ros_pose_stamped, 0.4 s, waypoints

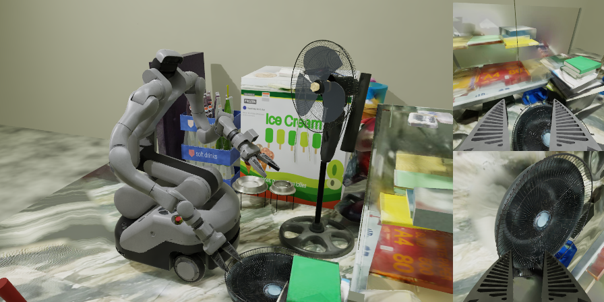R 474 -348 260, 62 13 -77, 54 64 54, 59. L 538 -61 600, 83 -30 -47, -34 -94 0, 88. Base. Head -19 31. Camera 1001 -1689 1312, -36 87 -34, 92 39 0
right_pose: {position: {x: 0.4738, y: -0.3482, z: 0.2600}, orientation: {x: 0.378, y: 0.862, z: 0.195, w: 0.276}}
right_gripper: {position: 0.0588}
left_pose: {position: {x: 0.5381, y: -0.0611, z: 0.6002}, orientation: {x: 0.845, y: -0.149, z: 0.505, w: 0.089}}
left_gripper: {position: 0.0879}
base: {forward: 0.0000, left: 0.0000, turn_left: 0.000}
head: {pan: -0.323, tilt: 0.544}

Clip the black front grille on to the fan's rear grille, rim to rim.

right_pose: {position: {x: 0.4734, y: -0.3482, z: 0.2597}, orientation: {x: 0.378, y: 0.862, z: 0.195, w: 0.275}}
right_gripper: {position: 0.0604}
left_pose: {position: {x: 0.5379, y: -0.0613, z: 0.6002}, orientation: {x: 0.843, y: -0.151, z: 0.509, w: 0.086}}
base: {forward: -0.0033, left: 0.0023, turn_left: -0.040}
head: {pan: -0.322, tilt: 0.542}
